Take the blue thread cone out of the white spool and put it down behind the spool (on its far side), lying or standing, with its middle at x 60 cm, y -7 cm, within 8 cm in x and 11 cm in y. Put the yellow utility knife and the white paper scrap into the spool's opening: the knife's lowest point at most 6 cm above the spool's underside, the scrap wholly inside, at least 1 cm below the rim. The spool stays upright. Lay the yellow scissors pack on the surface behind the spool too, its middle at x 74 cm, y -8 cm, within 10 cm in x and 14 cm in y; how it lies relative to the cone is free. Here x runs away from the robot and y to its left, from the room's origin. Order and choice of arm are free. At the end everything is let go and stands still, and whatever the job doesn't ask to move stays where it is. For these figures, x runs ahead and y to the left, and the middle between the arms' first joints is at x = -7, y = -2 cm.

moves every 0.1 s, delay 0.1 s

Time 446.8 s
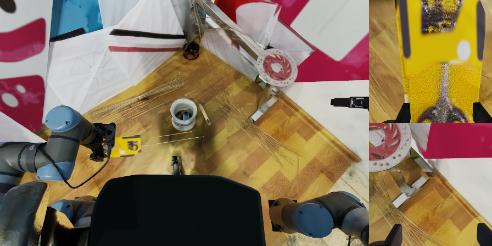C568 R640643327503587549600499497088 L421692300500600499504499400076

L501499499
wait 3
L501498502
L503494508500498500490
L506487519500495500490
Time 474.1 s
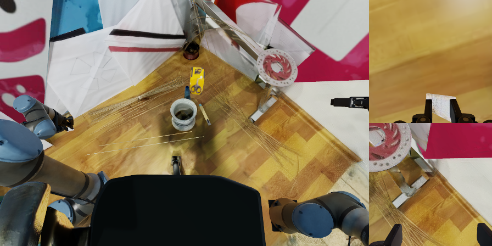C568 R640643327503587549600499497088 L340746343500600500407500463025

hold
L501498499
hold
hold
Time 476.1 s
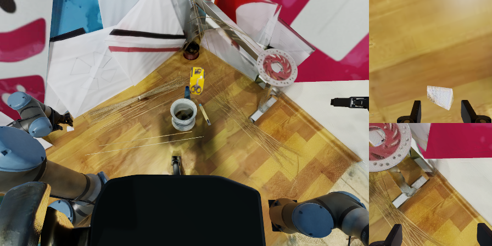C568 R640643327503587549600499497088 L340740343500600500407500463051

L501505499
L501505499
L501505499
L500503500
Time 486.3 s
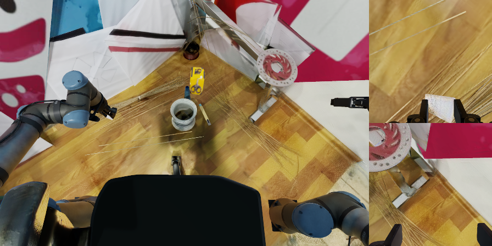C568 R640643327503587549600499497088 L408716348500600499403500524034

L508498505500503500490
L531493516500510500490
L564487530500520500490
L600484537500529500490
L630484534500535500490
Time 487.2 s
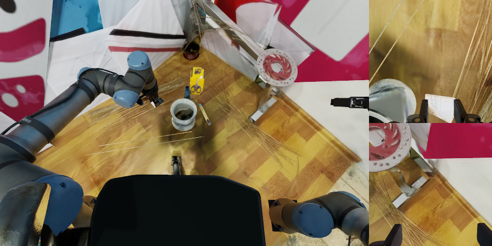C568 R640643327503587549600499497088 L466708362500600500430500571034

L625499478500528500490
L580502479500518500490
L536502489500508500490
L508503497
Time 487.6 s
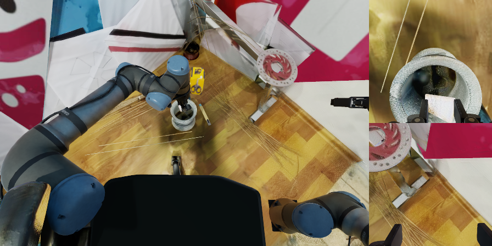C568 R640643327503587549600499497088 L501707355500600500451500587034

L500502500
L500502500
L500502500
L499502500
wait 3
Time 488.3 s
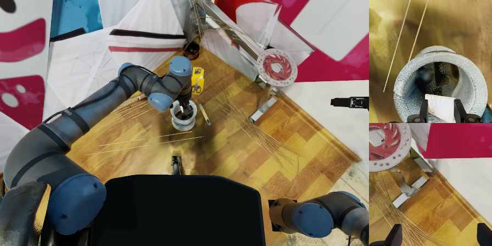C568 R640643327503587549600499497088 L502707354500600500452500588034

hold
L501520501
L501555501
L500569500
L500546499
L500514500
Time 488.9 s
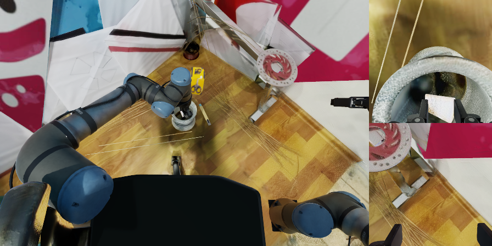C568 R640643327503587549600499497088 L502724355500600500452500588034

hold
hold
hold
L500499500500500500514
L500499500500500500509
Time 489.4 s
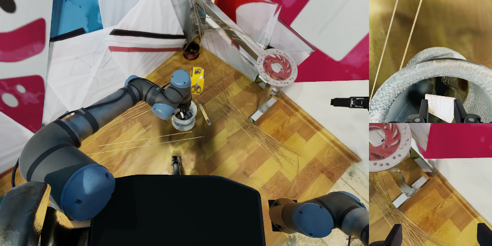C568 R640643327503587549600499497088 L502726355500600500452500588034

L500499500500500500509
hold
L500493500
L500487500
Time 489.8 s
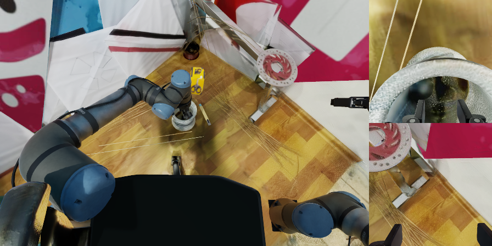C568 R640643327503587549600499497088 L502726355500600500452500588042

L500482500
L501481500
L500481500
L500487500
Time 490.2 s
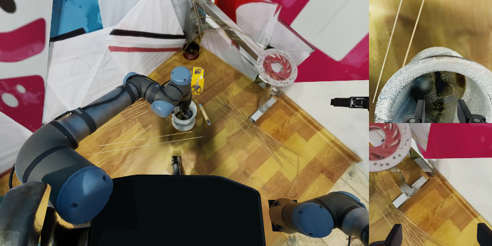C568 R640643327503587549600499497088 L502721355500600500452500588042

L500487500
L500486500
L501482500
L500482500
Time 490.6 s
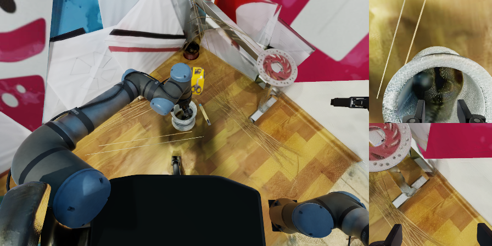C568 R640643327503587549600499497088 L502716355500600500452500588042

L500482500
L500487500
L500493500
L500498500
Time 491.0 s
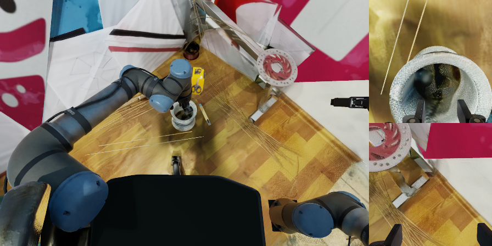C568 R640643327503587549600499497088 L502711355500600500452500588042

hold
hold
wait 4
L488494503500498500500
L457479510500492500500
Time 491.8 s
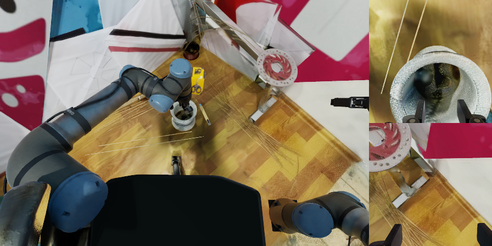C568 R640643327503587549600499497088 L501710355500600500452500588042

L414459515500485500500
L378446511500478500500
L360442499500474500500
L407463494500483500500
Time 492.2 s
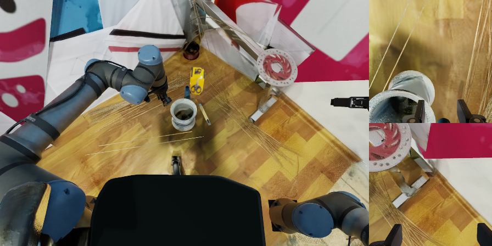C568 R640643327503587549600499497088 L470696359500600500436500577042

L412468484500483500500
L417474476500483500500
L402470467500479500500
L441482475500486500500
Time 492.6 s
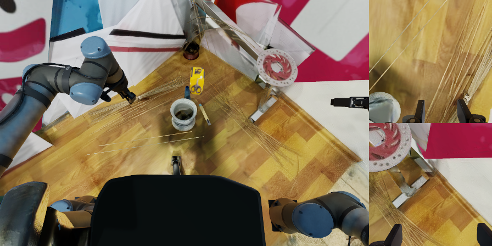C568 R640643327503587549600499497088 L435684353500600500419500559042

L474493487500494500500
L494499497
hold
hold
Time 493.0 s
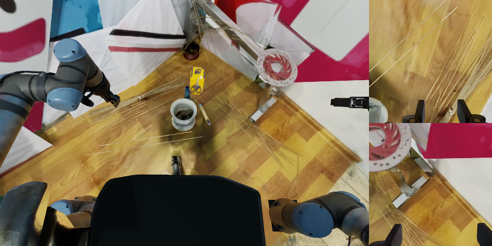C568 R640643327503587549600499497088 L424680348500600500415500552042

hold
R493506507500498500500
R473521523500494499500
R443545543500489498500
R413567553500484496500
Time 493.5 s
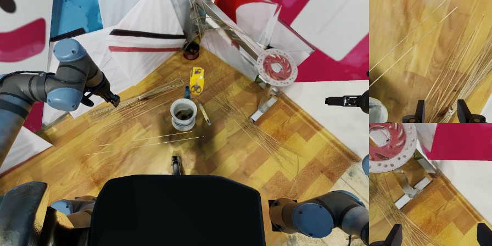C568 R634648332501587549600498501088 L424680348500600500415500552042

R391584549500480495500
R379593533500478495500
R421561514500486497500
R426559501500487497500
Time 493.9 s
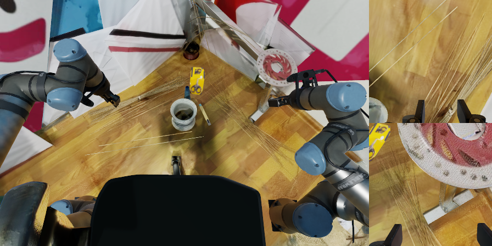C568 R597676347494587548597493525088 L424680348500600500415500552042

R430557492501487497500
R418569486501484497500
R450544486501489498500
R478520493501495499500
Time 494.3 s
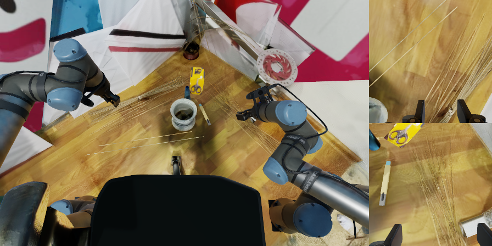C568 R572697345489587548591489540088 L424680348500600500415500552042

R494505498
hold
hold
hold
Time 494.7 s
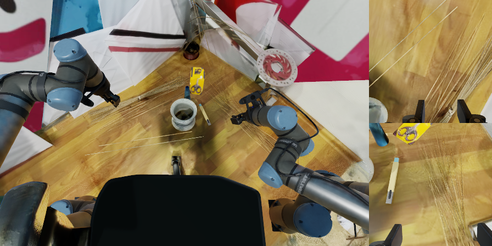C568 R569700344488587548590488543088 L424680348500600500415500552042

hold
R496504502
R483515507500501501500
R467530513499502503500
R452546517499503504500
R445558517499503505500
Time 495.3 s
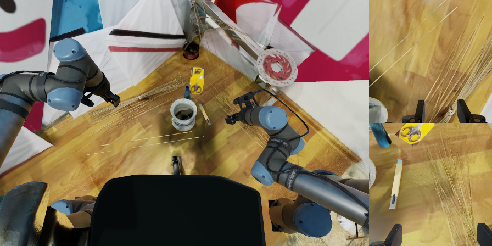C568 R562707347487587548591490541088 L424680348500600500415500552042

R443568514499504505500
R448571510498504505500
R456567505498503505500
R467556501499502504500
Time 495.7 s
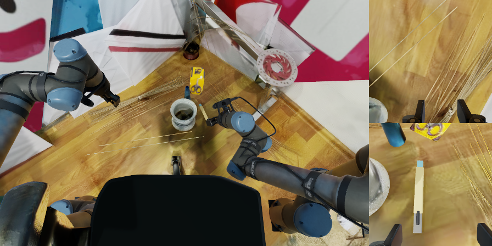C568 R543731351484587547593497537088 L424680348500600500415500552042

R479537500499502503500
R490517500
R497503501
hold
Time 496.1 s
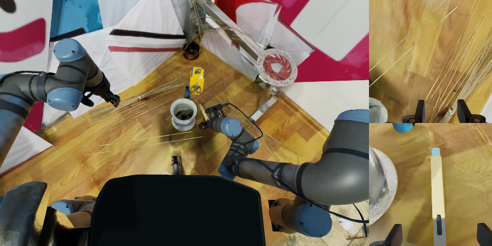C568 R536743351483587546594500535088 L424680348500600500415500552042

hold
hold
R500500500500499500460
R500501501500499500460
R500502501501499500460
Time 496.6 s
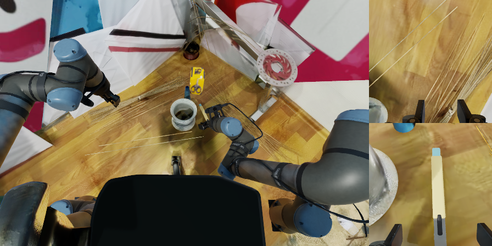C568 R535743351482587546593500536079 L424680348500600500415500552042

R501503501500500500473
R501504500500500500488
R501505499
R501505500
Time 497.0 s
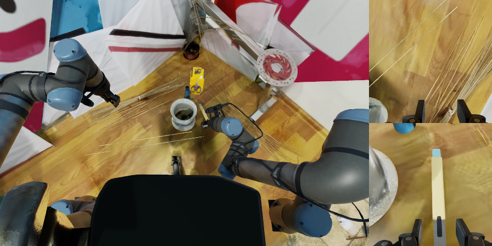C568 R535744352482587546593500536044 L424680348500600500415500552042

R501504500
R501504500
R501504500
R501503500
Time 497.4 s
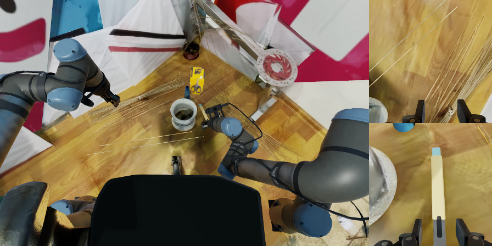C568 R535745352482587546593500536044 L424680348500600500415500552042

R501502500
hold
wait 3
R501501499500500500460
R500501499500500500460
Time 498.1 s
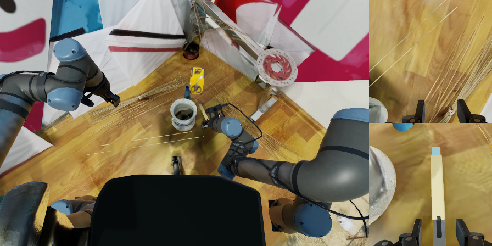C568 R536745352482587546593500536044 L424680348500600500415500552042

R500501499500500500460
R500500500500500500473
R500500500500500500484
R500500500500500500484
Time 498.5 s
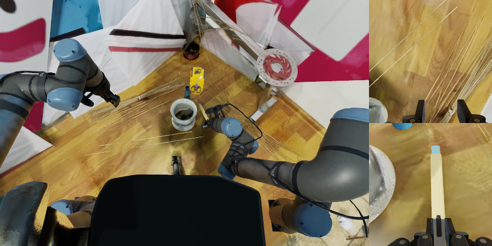C568 R536745352482587546593500536017 L424680348500600500415500552042

R499500500500500500484
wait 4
R500494500
R500488500
R500482500
R500481500
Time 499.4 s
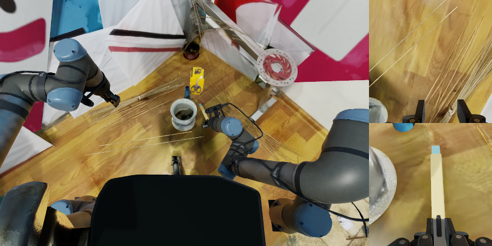C568 R536743352482587546593500536017 L424680348500600500415500552042

R500486500
R500493500
R500498501
hold
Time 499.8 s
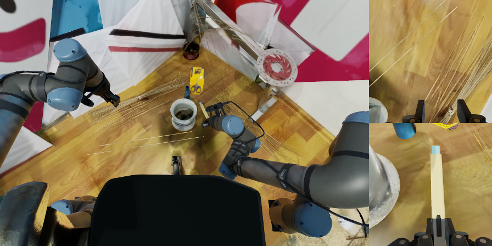C568 R536739352482587546593500536017 L424680348500600500415500552042

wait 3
R499494502500502501490
R495481508498507503490
R491463516497514507490
R490444522495521511490
R492429523494525513490
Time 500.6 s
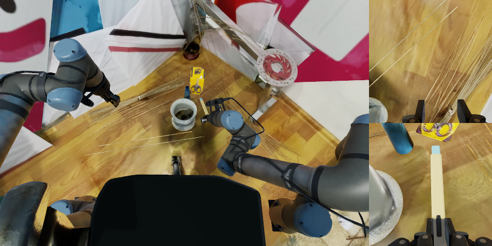C568 R534731355482587546597506526017 L424680348500600500415500552042

R497419521493527514490
R502416518493527514490
R507421513494525512490
R509434508495520510490
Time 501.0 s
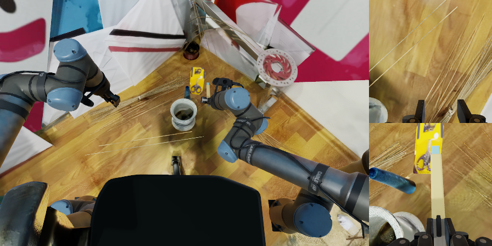C568 R533703363483588545597523492017 L424680348500600500415500552042

R507457503497512506490
R504481501498506503490
R501496500
hold
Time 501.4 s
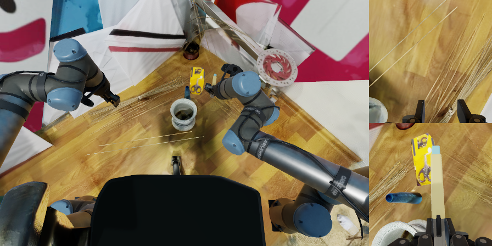C568 R535688364483588544593530477017 L424680348500600500415500552042

hold
hold
R497501499498500501490
R488502496494503505490
R474503493487507509490
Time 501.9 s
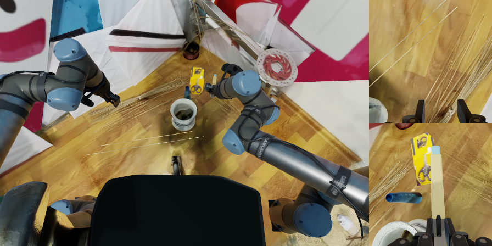C568 R535688364482589543592530476017 L424680348500600500415500552042

R462504489480512513490
R453502485473515515490
R448499482469517516490
R446493480465519515490
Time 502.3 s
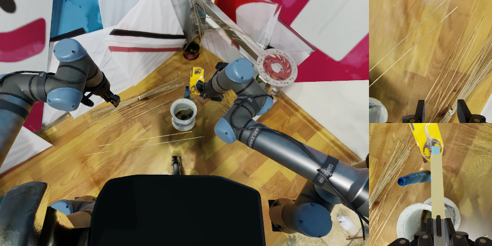C568 R521689360472593523582535454017 L424680348500600500415500552042

R448489480464520514490
R451484481463521511490
R457481484466519509490
R464480487470516507490
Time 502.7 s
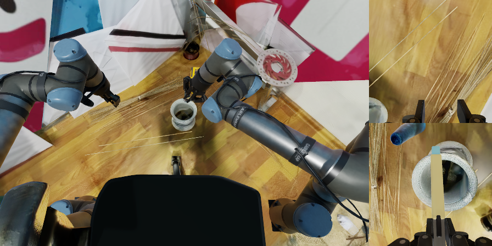C568 R502684353458590490561520423017 L424680348500600500415500552042

R474483491476512505490
R483489495484508502490
R492496498493503501490
R498500499
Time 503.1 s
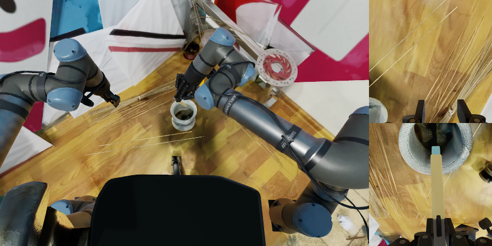C568 R493678350450582473548500412017 L424680348500600500415500552042

hold
hold
hold
R499521503
R501566506
